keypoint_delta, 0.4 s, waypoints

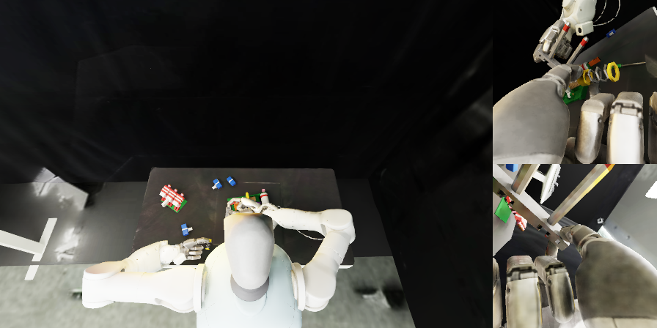R -72 1172 472, -95 18 -25, 19 -29 -94, 11, tips -33 -87 198, -30 -103 198, -18 -76 102, 2 -77 94, 20 -85 82. L -168 1236 332, 96 -25 15, 26 97 -2, 17, tips -44 87 193, -43 113 194, -20 77 100, 0 79 94, 18 86 83. Camera 1366, 1 84 54, 100 -1 0

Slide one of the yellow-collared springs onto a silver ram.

R500499501503497489499504509t500500500i500500500r500500500 L610512444434409587426451588m500500500r500500500
